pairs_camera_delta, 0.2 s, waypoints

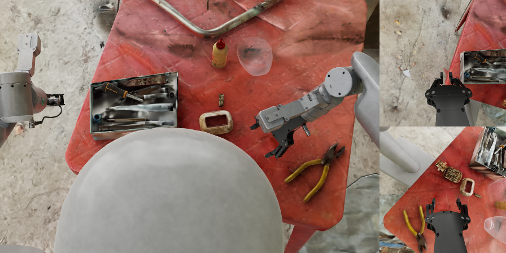R 175 30 1112, -56 48 68, -42 -87 26, 68. L -327 -57 1106, -5 -1 100, 99 -10 4, 19. Camera 1108, 0 -41 -91

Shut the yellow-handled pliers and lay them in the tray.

R: position x=+35 y=+11 z=-2 rotation rx=-1.2 ry=+0.0 rz=-3.3 grip=+1 | L: position x=+0 y=+0 z=+0 rotation rx=+0.0 ry=+0.0 rz=+0.1 grip=-1
